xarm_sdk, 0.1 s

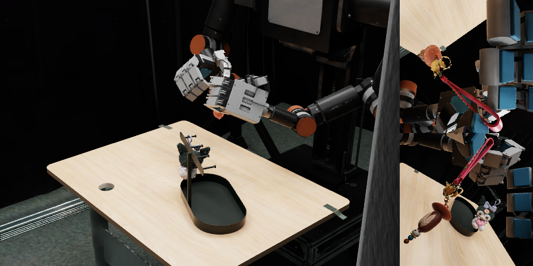R 352 -99 239, 24 85 -47, -96 28 0, 46, tips -101 -62 138, -106 -122 140, -80 -138 137, -52 -151 132. L 376 -28 257, -30 -87 -39, 95 -32 -2, 0, tips -99 73 130, -85 92 118, -48 86 86, -23 101 75. Camera 1582 1262 917, -59 -69 -42, -76 65 0
right.set_servo_cartesian([351.6, -98.8, 239.5, 179.5, 61.9, -106.5])
right.set_gripper_position(273)
right.move_thumb(-101.0, -61.5, 138.5)
right.move_index(-106.4, -122.0, 140.2)
right.move_middle(-79.5, -137.5, 136.6)
right.move_ring(-51.6, -151.1, 132.3)
left.set_servo_cartesian([376.2, -28.3, 257.2, -177.5, 67.0, 73.9])
left.set_gripper_position(0)
left.move_thumb(-99.2, 73.4, 130.3)
left.move_index(-84.6, 91.8, 118.4)
left.move_middle(-47.6, 85.9, 86.3)
left.move_ring(-23.4, 100.7, 75.1)

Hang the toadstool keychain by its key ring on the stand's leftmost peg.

right.set_servo_cartesian([351.0, -100.9, 240.4, 179.6, 61.8, -106.5])
right.set_gripper_position(297)
right.move_thumb(-101.0, -61.6, 138.4)
right.move_index(-106.3, -121.8, 140.2)
right.move_middle(-79.4, -137.3, 136.5)
right.move_ring(-51.5, -150.9, 132.2)
left.set_servo_cartesian([376.3, -28.3, 257.4, -177.6, 67.0, 73.9])
left.move_thumb(-99.2, 73.4, 130.4)
